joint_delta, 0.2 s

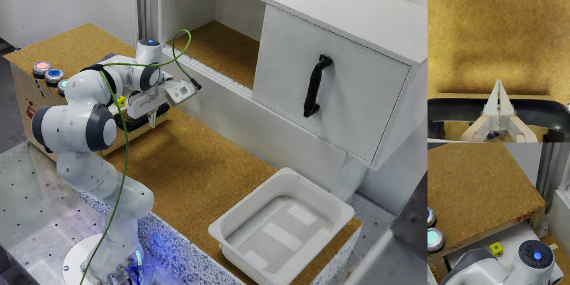R joints 11 -33 18 -145 9 113 -23, 322 187 133, -1 -1 -100, -100 -2 1, 0. Camera -614 -856 1267, 59 47 -66, 66 -75 6

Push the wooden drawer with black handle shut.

R512560550561515505575500
